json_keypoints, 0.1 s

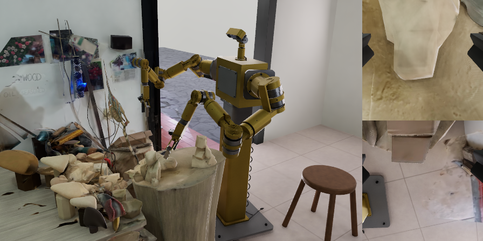R 437 -459 86, 3 1 -100, 2 -100 -1, 91. L 477 224 95, 26 -33 -91, -67 -74 8, 87. Camera 939 1677 841, -32 -88 -34, -94 34 0
{"right": {"points": [433.2, -459.9, 205.8, 435.6, -403.2, 86.4, 437.4, -514.2, 85.3]}, "left": {"points": [445.9, 264.3, 204.1, 440.9, 184.6, 99.7, 512.9, 263.8, 91.0]}}

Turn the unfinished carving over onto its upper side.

{"right": {"points": [433.2, -460.1, 205.7, 435.7, -403.5, 86.3, 437.5, -514.4, 85.3]}, "left": {"points": [441.8, 268.5, 166.5, 435.6, 189.3, 61.6, 508.0, 268.6, 52.8]}}
